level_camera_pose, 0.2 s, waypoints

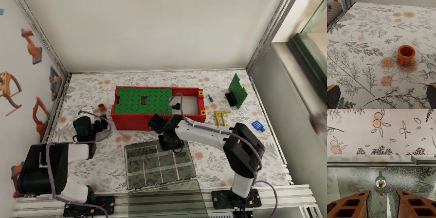R 39 831 333, 0 99 13, 98 -2 18, 25. L -347 814 472, -23 43 87, 97 1 25, 93. Camera 879, 1 84 54, 100 -1 0
R510708333500599513598498518025 L413703368477543587597501525093

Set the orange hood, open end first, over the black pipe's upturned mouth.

R510708334499599513598498518025 L413703369478546586597502524093
